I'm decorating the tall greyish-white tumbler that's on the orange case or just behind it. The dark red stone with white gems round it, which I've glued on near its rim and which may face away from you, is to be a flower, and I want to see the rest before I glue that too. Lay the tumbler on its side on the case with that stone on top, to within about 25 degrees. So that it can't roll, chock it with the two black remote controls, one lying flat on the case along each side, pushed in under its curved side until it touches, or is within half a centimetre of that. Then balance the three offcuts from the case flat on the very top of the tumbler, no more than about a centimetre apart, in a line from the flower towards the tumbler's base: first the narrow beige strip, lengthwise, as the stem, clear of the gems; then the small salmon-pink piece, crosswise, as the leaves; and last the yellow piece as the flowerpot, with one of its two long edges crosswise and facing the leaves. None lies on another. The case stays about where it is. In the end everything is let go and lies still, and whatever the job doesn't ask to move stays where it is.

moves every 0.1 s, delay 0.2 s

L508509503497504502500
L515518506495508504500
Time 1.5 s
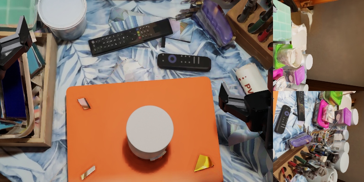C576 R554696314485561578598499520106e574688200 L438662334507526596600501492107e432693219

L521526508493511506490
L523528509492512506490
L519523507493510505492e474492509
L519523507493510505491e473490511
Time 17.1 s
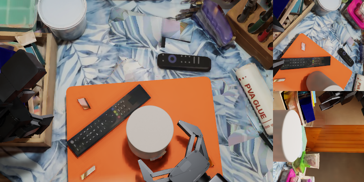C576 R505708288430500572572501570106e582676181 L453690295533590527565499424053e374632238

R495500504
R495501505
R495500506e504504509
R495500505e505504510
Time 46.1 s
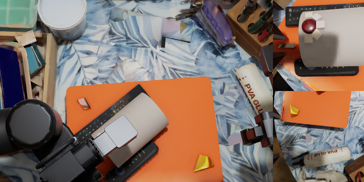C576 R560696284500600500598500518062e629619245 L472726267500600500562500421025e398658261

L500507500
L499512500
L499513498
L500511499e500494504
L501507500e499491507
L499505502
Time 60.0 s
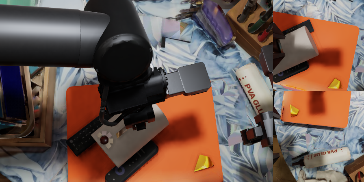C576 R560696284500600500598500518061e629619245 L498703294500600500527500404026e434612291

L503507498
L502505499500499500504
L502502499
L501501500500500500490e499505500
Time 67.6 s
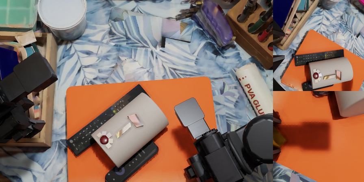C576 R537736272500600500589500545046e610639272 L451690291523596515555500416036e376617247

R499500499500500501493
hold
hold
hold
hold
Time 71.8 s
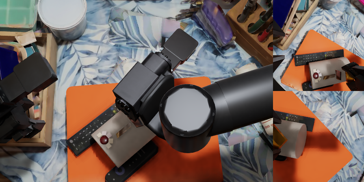C576 R503708298500600500577500436046e580638292 L451690291523596515555500416036e376617247

R500507499
R500506499
R500507499
R500507499
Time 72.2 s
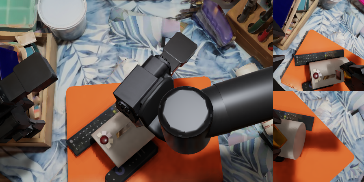C576 R503711298500600500577500436046e580640291 L451690291523596515555500416036e376617247

R500506498
R500503498500499500514
R500501499500499500510
R500500499500499500507
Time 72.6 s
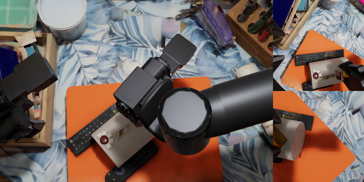C576 R503713298500600500577500436047e580641291 L451690291523596515555500416036e376617247

hold
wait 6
R500491500
R500482500
R507476501502496500500
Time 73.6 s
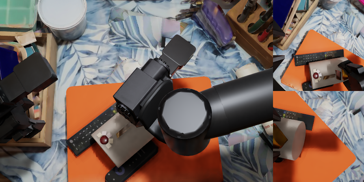C576 R503712297500600500578500438055e581639291 L451690291523596515555500416036e376617247

R514475501504491499500
R525482499505487498500
R533490497506485498500
R527496498504490498500
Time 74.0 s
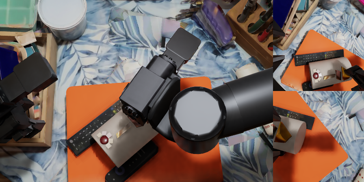C576 R508703297501600505585502447055e586634290 L451690291523596515555500416036e376617247

R527498497503490498500e524478490
R531498497505486498500e530474486
R527498498504490498500
R523500498503492498500
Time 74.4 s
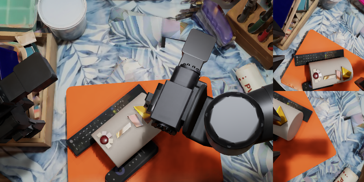C576 R519702295502599512593502464055e597626286 L451690291523596515555500416036e376617247

R522501498503491498500
R523501498503492498500
R518501498503493499500e514485488
R511501498501496499500e507485495
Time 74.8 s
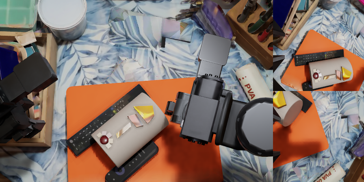C576 R528702295503599516597501476055e606621281 L451690291523596515555500416036e376617247

R510500500501497499500
R509500500501497500500
R509501499501497499500
R507500499501497499500
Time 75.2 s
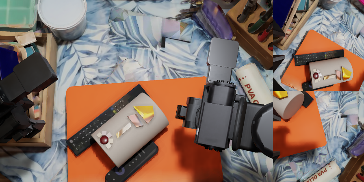C576 R532703294502598518598501482055e610617277 L451690291523596515555500416036e376617247

R507500499501497500500
R507500500501498500500e504492496
R507501500501498499500e502492497
R505500500
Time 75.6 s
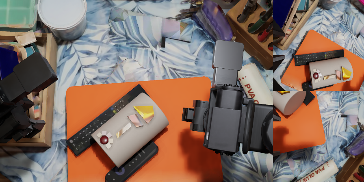C576 R535703294501598520599501487055e612616275 L451690291523596515555500416036e376617247

hold
hold
hold
hold
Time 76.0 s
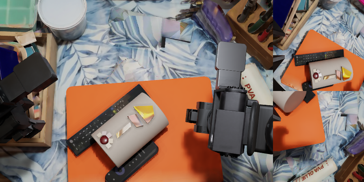C576 R536703293502598520599500488055e613615274 L451690291523596515555500416036e376617247

hold
hold
hold
hold
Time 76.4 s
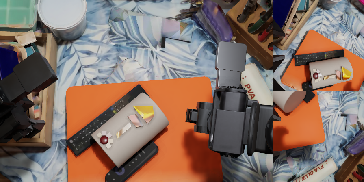C576 R536703293502598521599500488055e613615274 L451690291523596515555500416036e376617247

hold
hold
hold
hold
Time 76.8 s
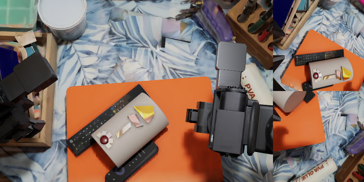C576 R536703293502598521599500488055e613615274 L451690291523596515555500416036e376617247

hold
hold
hold
hold
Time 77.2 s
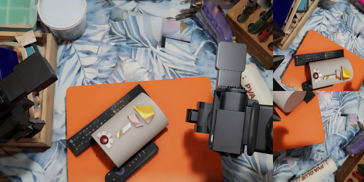C576 R536703293502598521599500488055e613615274 L451690291523596515555500416036e376617247

done
